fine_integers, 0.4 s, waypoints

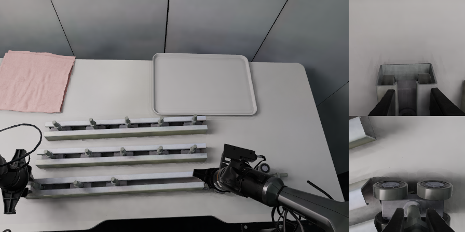R 175 -180 67, 15 -6 -99, -27 -96 2, 18. L 173 369 54, 0 0 -100, 100 3 0, 29. Camera 28 22 843, 42 -9 -90, -3 -100 9
17454,-18002,6677,30671,-4138,2485,1782,17332,36887,5407,21923,22495,42,2945

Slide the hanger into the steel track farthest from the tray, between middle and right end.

17993,-16961,6729,31034,-446,2668,1542,16974,36681,4823,21940,22573,-378,3022
